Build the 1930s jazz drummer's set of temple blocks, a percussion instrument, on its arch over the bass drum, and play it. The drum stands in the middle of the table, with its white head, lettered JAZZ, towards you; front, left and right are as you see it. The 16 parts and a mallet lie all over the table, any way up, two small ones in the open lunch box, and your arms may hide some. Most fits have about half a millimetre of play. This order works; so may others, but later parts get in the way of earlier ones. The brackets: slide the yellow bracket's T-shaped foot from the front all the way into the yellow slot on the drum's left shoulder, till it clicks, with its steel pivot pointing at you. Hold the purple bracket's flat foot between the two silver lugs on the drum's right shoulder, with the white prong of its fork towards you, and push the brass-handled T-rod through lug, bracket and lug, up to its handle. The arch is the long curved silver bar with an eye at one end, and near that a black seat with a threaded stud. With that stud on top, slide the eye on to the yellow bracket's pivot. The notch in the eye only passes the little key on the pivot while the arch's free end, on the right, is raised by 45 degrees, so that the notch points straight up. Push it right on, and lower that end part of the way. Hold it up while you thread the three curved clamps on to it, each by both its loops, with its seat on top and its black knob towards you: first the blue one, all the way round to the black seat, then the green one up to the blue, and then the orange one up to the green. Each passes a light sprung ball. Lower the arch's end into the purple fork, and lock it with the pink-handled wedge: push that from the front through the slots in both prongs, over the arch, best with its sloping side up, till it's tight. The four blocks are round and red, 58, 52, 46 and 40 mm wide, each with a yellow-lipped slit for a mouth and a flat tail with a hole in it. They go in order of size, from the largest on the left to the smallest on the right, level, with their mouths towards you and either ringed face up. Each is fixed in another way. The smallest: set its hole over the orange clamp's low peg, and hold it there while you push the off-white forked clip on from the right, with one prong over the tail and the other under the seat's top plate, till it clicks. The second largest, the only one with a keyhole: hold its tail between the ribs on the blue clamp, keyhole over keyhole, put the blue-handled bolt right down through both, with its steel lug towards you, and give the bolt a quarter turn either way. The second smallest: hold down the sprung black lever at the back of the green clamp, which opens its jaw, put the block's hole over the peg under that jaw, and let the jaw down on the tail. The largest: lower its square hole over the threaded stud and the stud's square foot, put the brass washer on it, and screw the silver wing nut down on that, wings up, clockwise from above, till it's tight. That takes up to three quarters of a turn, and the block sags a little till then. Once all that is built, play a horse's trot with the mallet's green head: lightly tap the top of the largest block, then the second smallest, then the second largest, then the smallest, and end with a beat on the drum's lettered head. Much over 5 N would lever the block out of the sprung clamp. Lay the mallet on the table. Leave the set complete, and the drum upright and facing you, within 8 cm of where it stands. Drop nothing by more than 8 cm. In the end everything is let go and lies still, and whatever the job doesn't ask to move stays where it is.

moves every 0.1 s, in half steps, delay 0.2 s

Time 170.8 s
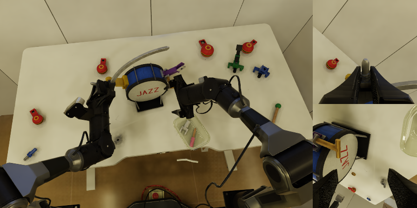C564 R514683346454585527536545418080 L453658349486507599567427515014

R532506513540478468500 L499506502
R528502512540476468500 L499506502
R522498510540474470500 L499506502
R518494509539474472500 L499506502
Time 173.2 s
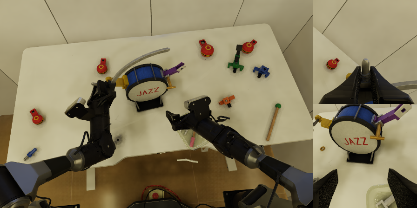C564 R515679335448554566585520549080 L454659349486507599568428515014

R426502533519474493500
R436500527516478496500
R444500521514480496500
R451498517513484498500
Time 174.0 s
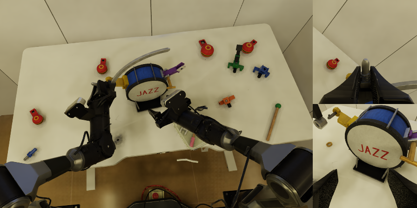C564 R500683342441552562575507566080 L454659349486507599568428515014

R466496509508488500500
R468496510508490502500
R473494507506492502500
R478492504505494504500
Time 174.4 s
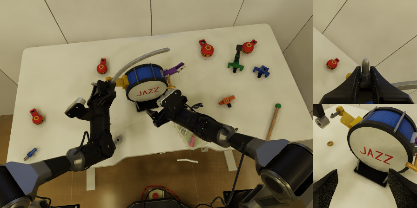C564 R497684343439552560572504569080 L454659349486507599568428515014

R480492503505494504500
R480494503503496503500
R480494503503496503500
R483492501503496503500
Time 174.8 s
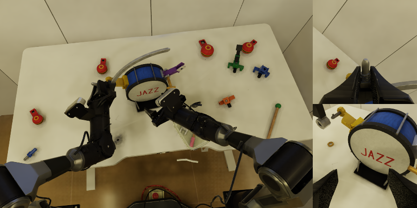C564 R497684344439551560571503570080 L454659349486507599568428515014

R483494501503496503500
R483494501503496503500
R485494502503496503500
R485494502503496503500
R485494502503496503500
R483494501503496503500
R485494502503496503500
R485494502503496503500
R485494502503496503500
R485494502503496503500
R485494502503496503500
R485494502
R489494501
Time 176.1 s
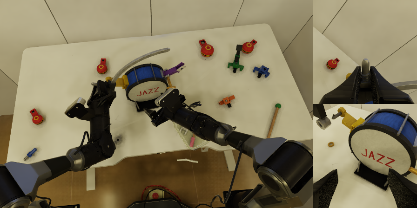C564 R496684344438551560571503570080 L454659349486507599568428515014

R494498500
hold
hold
hold
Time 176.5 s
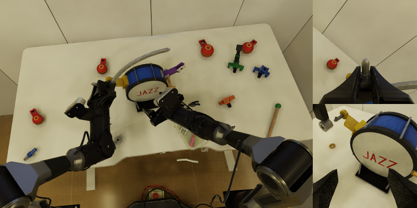C564 R495683344437550560570504571080 L454659349486507599568428515014

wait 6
L498502506
L495502511498500499490
L497502512
L500502515497502497490
L503504518495504496490
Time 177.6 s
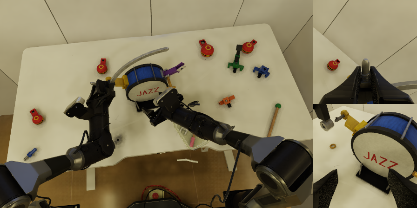C564 R494683344437550560570504571080 L452659350485507599568429516014

L506502516497506495490
L507500510497504495490
L508498507
L509498505
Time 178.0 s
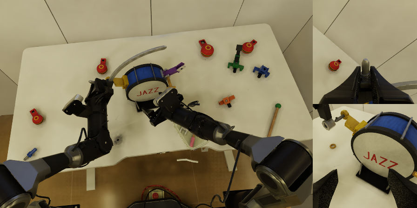C564 R494683344437550560570504571080 L451660352486509599568428516014

L509498505
L507498504
L507498504
L507498504
L507498504
L508498502
L507498504
L506500502
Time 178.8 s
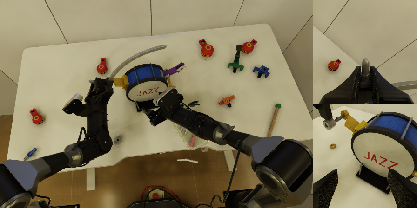C564 R494683344437550560570504571080 L451660352486509599568428516014

L504500501
L504500501
L504500501
L504500501
L504500501
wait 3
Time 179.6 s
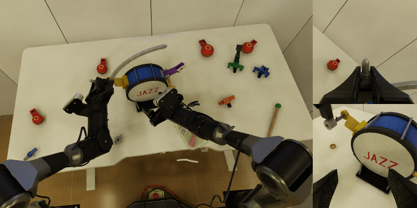C564 R494683344437550560570504571080 L452660352487509599567428516014

hold
L500500506
L499500510
L496500515
L495500517501498502490
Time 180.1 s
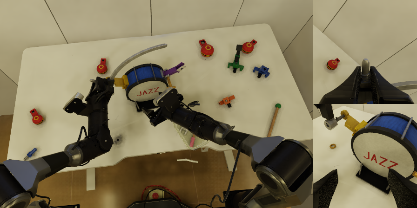C564 R494683344437550560570504571080 L452660353487510599567427516014

L497498512
L498500508
hold
hold
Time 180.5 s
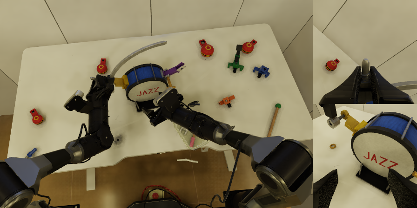C564 R494683344437550560570504571080 L452660355486510599566427517014

hold
hold
L498500506500502500490
L497498512498504499490
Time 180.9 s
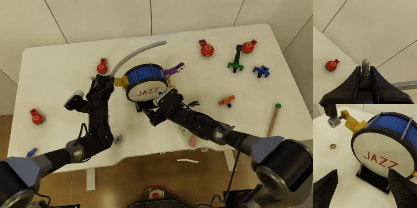C564 R494683344437550560570504571080 L452660355486510599567427516014

L497498512
L498500508
hold
hold
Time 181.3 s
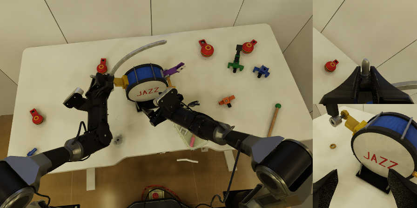C564 R494683344437550560570504571080 L452660357488510599567428516014

hold
L499500502
L498500506
L496498507
L497498510
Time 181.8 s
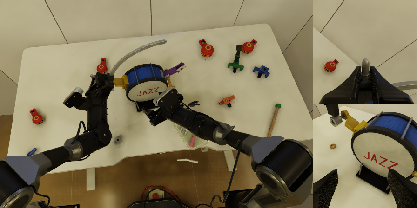C564 R494683344437550560570504571080 L451660357488510599567428516014

L498500508
L499500504
hold
hold
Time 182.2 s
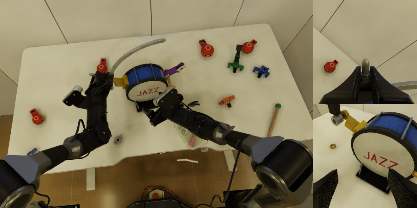C564 R494683344437550560570504571080 L451660358488511599567427516014

hold
L499500504
L498500508
L497498510
L497498512
L498498508
hold
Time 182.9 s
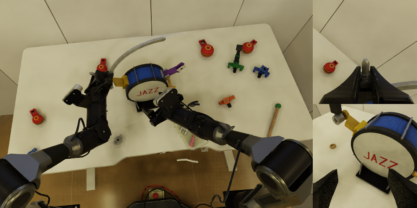C564 R494683344437550560570504571080 L451660360488511599567427516014

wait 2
L498498506
L497498512
L497500510
L498500506
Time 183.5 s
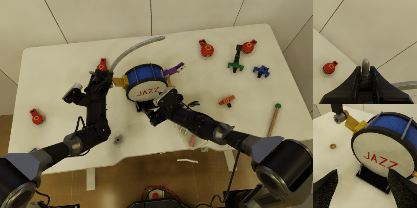C564 R494683344437550560570504571080 L450660361488511599567427516014

hold
hold
hold
L498500501
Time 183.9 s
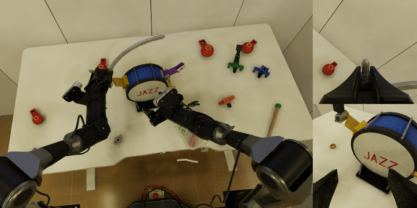C564 R494683344437550560570504571080 L450660361488511599567427516014

L498500501
L498500501
L498500501
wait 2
L501500502499500504490
L506500502500500508490
L510502503498500514490
L516502503494500519490
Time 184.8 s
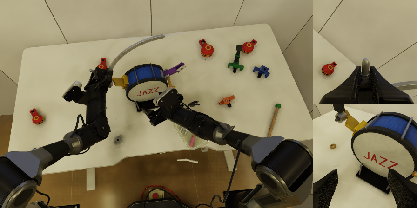C564 R494683344437550560570504571080 L450660362489510599567428515014

L516502501494498521490
L516504501493498523490
L516504501493498523490
L518504501493498523490
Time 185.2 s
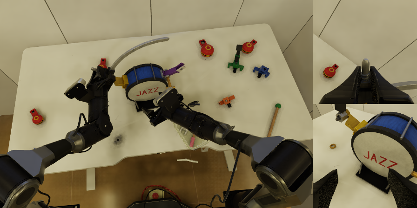C564 R494683344437550560570504571080 L452659363487511599575436517014

L519504499493498523490
L517504499493498523490
L517506499493500523490
L517504499493500523490
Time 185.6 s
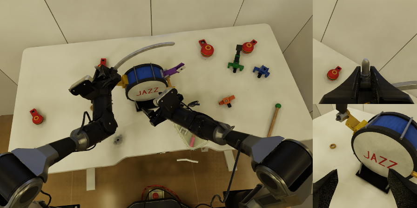C564 R494683344437550560570504571080 L455659364485512598582446519014

L517504499493498523490
L519506499493498523490
L517506499493498523490
L517506499493498523490
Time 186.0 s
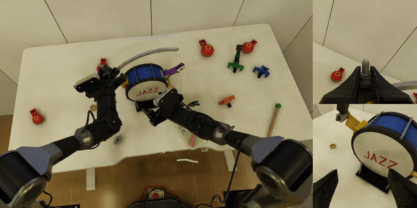C564 R494683344437550560570504571080 L457659364484514598588458520014

L515506500493498519490
L511506499494498515490
L507506496498498508490
L506504495
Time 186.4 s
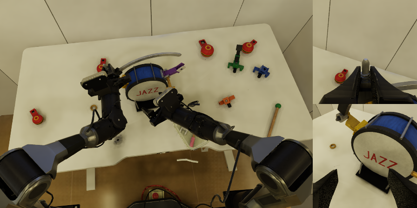C564 R494683344437550560570504571080 L459659365482515597592469522014

L504504495
L503504497
L503504497
L503504497
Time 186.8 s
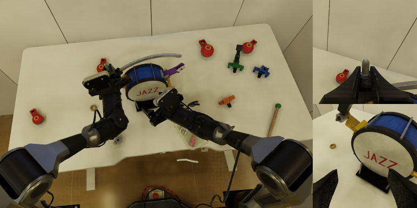C564 R494683344437550560570504571080 L459659365482515597593470522014

L503504497
L503504497
L503504497
L501504496
L501504496
L501504496
L501504496
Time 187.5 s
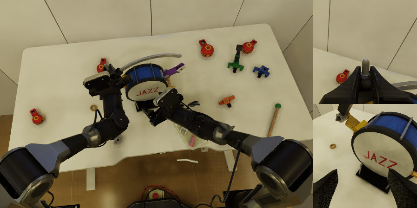C564 R494683344437550560570504571080 L459659365481514597593470523014

L501504496
L501504496
L501502496
L501502498
hold
L502502499
L502504499
L501502498
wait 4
R509478496503502503467
R520458495508504507467
R538422492516508511481
R554396486521510514500
R566384488522512517500
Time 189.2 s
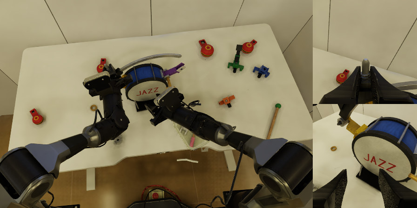C564 R496678343436545562571503571048 L459659365481514597593470523014

R570382487522514517500
R571386485522514517500
R571390485520514516500
R571422506511518512500
